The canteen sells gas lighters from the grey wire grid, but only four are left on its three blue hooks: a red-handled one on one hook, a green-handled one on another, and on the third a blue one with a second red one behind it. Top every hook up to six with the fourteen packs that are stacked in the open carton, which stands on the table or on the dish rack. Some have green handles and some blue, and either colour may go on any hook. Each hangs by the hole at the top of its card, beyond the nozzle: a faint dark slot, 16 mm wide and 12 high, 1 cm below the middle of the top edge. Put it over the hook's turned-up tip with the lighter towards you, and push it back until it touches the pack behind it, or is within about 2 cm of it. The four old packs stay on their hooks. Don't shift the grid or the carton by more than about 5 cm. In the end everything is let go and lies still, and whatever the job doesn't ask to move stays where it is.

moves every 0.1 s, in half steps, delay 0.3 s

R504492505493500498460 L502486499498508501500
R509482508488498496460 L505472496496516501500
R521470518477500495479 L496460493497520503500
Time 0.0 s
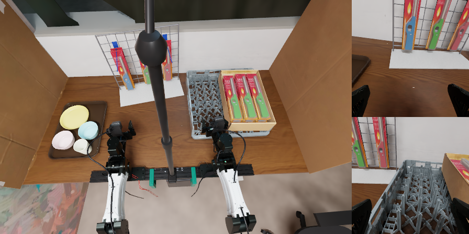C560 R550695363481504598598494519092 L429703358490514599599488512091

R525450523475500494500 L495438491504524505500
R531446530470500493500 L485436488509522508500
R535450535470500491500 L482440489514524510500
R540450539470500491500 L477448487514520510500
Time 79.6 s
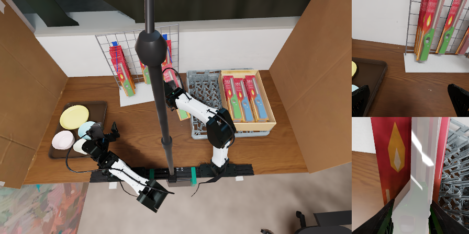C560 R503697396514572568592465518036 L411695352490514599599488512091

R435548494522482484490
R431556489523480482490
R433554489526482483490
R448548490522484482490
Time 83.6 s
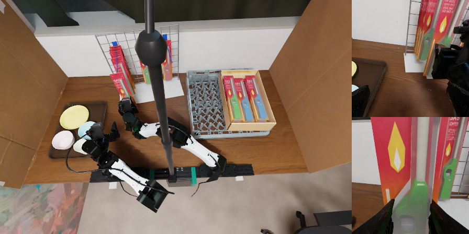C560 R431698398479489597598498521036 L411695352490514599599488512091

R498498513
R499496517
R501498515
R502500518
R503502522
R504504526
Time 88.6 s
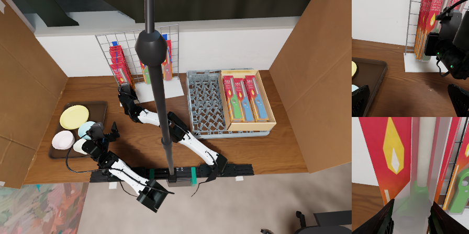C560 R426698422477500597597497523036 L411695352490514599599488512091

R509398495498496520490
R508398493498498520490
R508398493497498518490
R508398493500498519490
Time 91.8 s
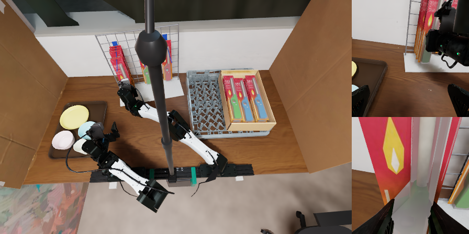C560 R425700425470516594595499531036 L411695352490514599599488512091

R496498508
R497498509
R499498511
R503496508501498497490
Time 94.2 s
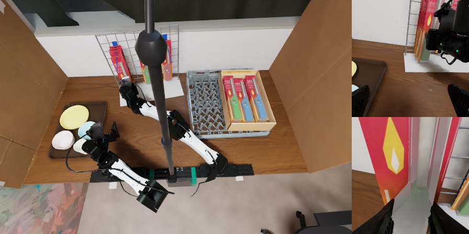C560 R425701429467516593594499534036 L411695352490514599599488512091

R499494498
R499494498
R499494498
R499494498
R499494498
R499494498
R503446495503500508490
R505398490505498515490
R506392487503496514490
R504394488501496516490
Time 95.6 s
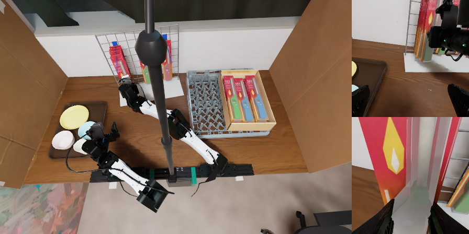C560 R426699427466522592594497535036 L411695352490514599599488512091

R499446504503500514490
R496476508501502510490
R493502511500502506490
R493510511500502506490
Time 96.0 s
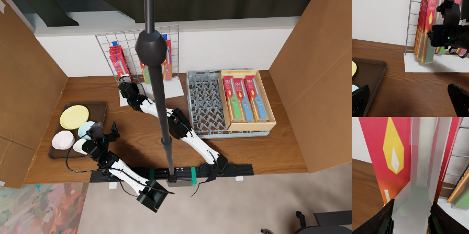C560 R427698426464528589592497538036 L411695352490514599599488512091

R491508511501502508490
R493508511501502508490
R485522499506502504490
R480534490506502500490
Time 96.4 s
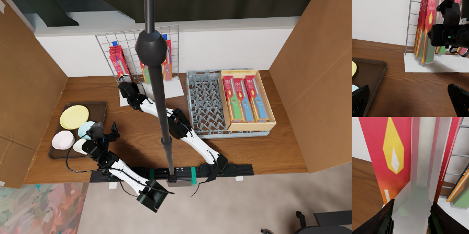C560 R427698426464529589592496538036 L411695352490514599599488512091

R481540487506504498490
R487542492508506497490
R484544490512508498490
R484544490512508498490
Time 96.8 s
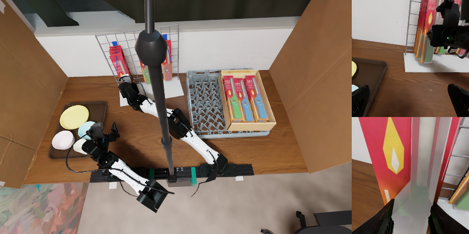C560 R426698427464526589592498538036 L411695352490514599599488512091

R484542490512508498490
R486540490508506499490
R486538490506504498490
R494522502503502501490
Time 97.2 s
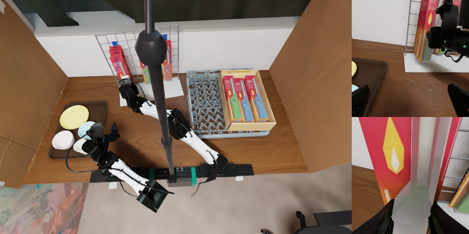C560 R426699427465519592593498536036 L411695352490514599599488512091

R503506516501504504490
R503506516
R497506509
R497506509
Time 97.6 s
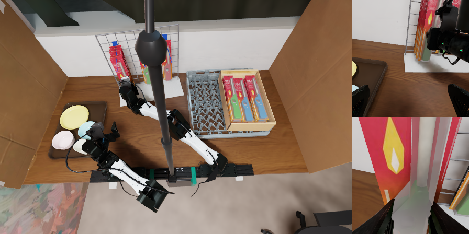C560 R425699427466516593594498535036 L411695352490514599599488512091

R497506509
R497506509
R497506509
R498506507
R499506504
R501506504
R501506504
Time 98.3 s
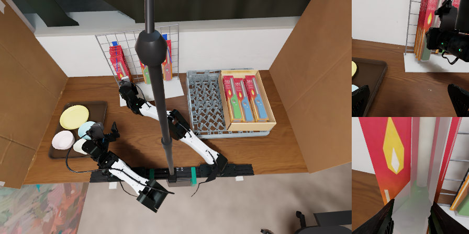C560 R425699428466515593594498535036 L411695352490514599599488512091

R501506502
R503504501
R503506501
R502504499
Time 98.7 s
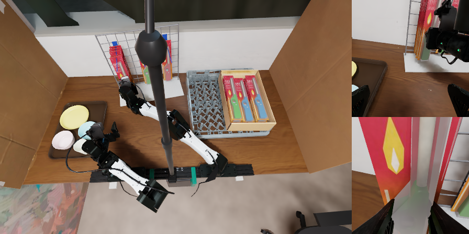C560 R424699428466514593594499534036 L411695352490514599599488512091

R502504499
R502504499
R500506500
R500506500
R500504500
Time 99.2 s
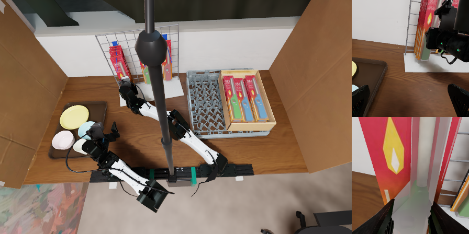C560 R425699428467514593594499534036 L411695352490514599599488512091

R500504500
R499504498
R497504499
R497506499
R497504499
R497504499
R497504499500498500515
R497504499500498500515
R497504499499498498513
R499508498
R499508498
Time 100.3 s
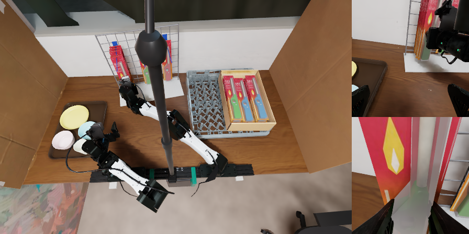C560 R425698428467514593594500533043 L411695352490514599599488512091

R499508498
R501466470503498503500
R505426444507500508500
R519418424505500509500
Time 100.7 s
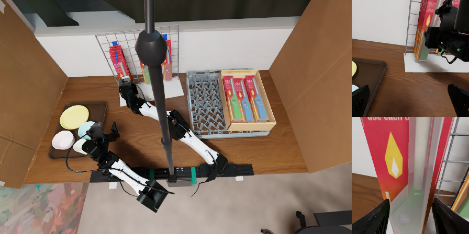C560 R425698428467513593594500533049 L411695352490514599599488512091

R526400407506500513500
R522412427506500513500
R539440441501502510500
R559472449496504506500
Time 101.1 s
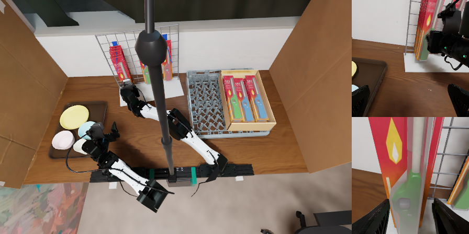C560 R428698422467514593594499534049 L411695352490514599599488512091

R565478453495504504500
R572464463496504508500
R580458475494504508500
R589460483492504509500
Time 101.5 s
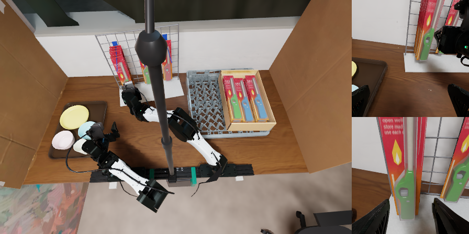C560 R434694413466515593594500534049 L411695352490514599599488512091

R570464489494504508500
R572474489494502506500
R573484480491500503500
R585490476487500500500
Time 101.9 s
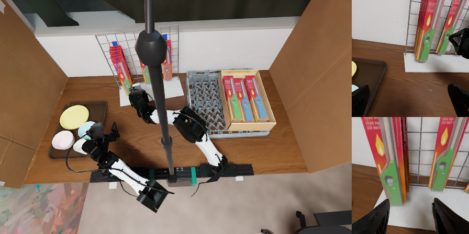C560 R446693409468519593595501532049 L411695352490514599599488512091

R564480483492500503500
R566474482494502506500
R571482480491500505500
R586486480488502502500
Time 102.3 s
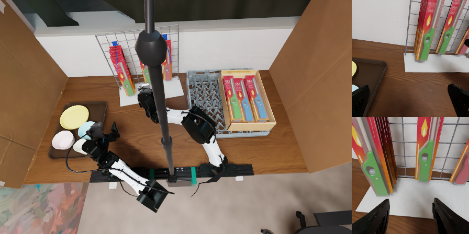C560 R458694407470526592595501531049 L411695352490514599599488512091

R565480485493502504500
R563478486494500506500
R568488482492500503500
R584492481490500501500
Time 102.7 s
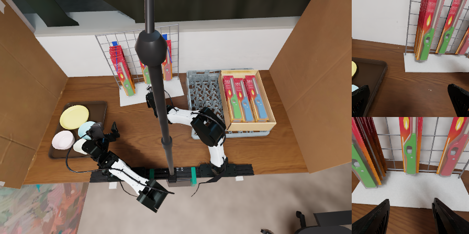C560 R470694405473532591596501529049 L411695352490514599599488512091

R561486486493500504500
R560484484492498503500
R566490482491498499500
R582494481491498497500
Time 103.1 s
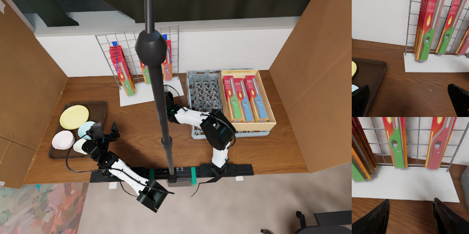C560 R482694404474537589596501527049 L411695352490514599599488512091

R558488485
R558488483494496500500
R566496482491496497500
R580496482488498496500
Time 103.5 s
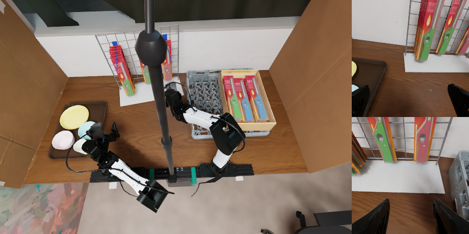C560 R494694403476543587597502525049 L411695352490514599599488512091

R554490486495498497500
R552490485495496497500
R564496483491494497500
R583496483488496496500
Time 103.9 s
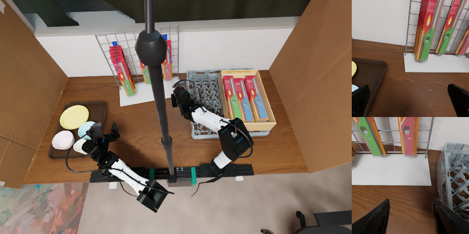C560 R506694402479549585597502523049 L411695352490514599599488512091

R553490487495494497500
R543478490497494499500
R552476491497494497500
R568460496497496497500
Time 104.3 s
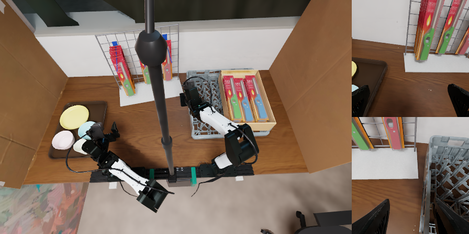C560 R519693401482554582598501521049 L411695352490514599599488512091

R549452501504494499500
R545450502504492501500
R553456501501492497500
R570458500499496496500
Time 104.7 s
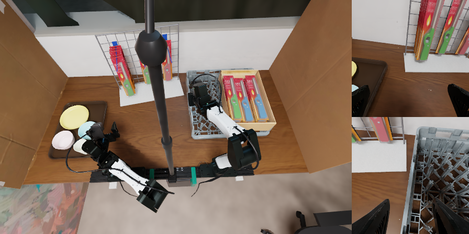C560 R530694400485561578598500519049 L411695352490514599599488512091

R547456501503494497500
R546462504501492497500
R554470505496492495500
R570476508492494494500
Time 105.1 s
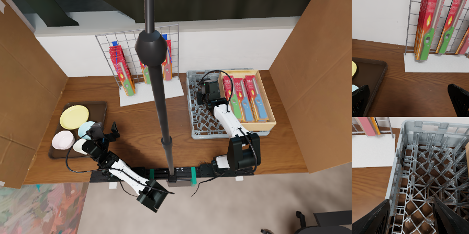C560 R542693399487566574599500517049 L411695352490514599599488512091

R550482511494492496500
R549484509494492494500
R555480507492492494500
R571474510494496494500
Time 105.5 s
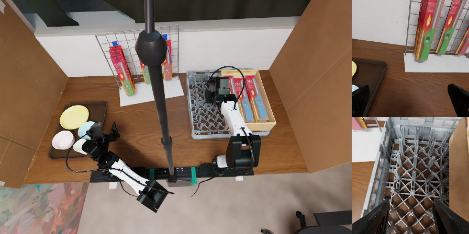C560 R554692399490571569599499515049 L411695352490514599599488512091

R554474511498494494500
R553478508496492493500
R559480508492494494500
R575480511489496493500
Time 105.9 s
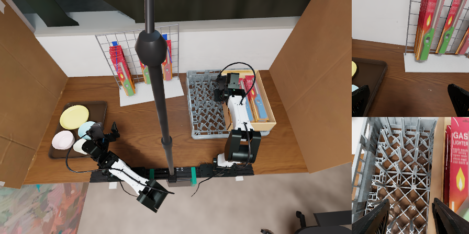C560 R565692399493577563599499513049 L411695352490514599599488512091

R556482511494494494500
R556482511494494494500
R562484509492494494500
R580486512489496493500
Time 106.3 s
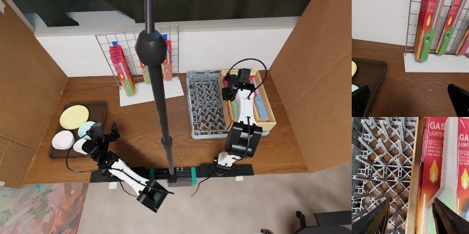C560 R577692398495583555599498511049 L411695352490514599599488512091

R561488511492496494500
R560490510491496492500
R566490508487496492500
R585492508484498490500
